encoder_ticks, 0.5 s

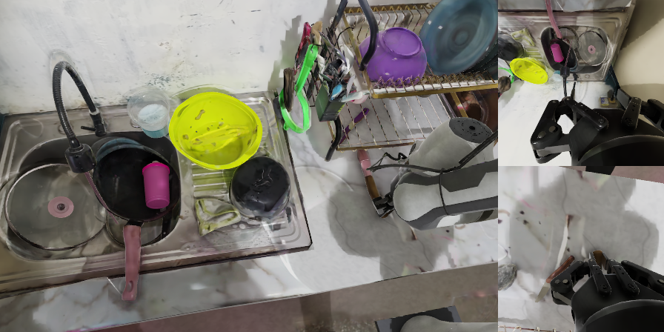R joints -3 2 2 -165 -1 163 -10, 320 -390 27, -9 1 -100, -13 99 2, 21. L joints 1 -64 9 -161 2 127 5, 350 434 400, 49 -3 -87, 1 100 -3, 87. Camera 127 58 794, 43 -14 -89, -17 -98 7
2009,2073,2066,166,2039,3900,1938,21,2064,1324,2145,214,2072,3493,2109,87

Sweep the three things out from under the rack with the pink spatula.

2018,2146,2050,188,2008,4059,1959,0,2064,1324,2145,214,2072,3493,2109,87
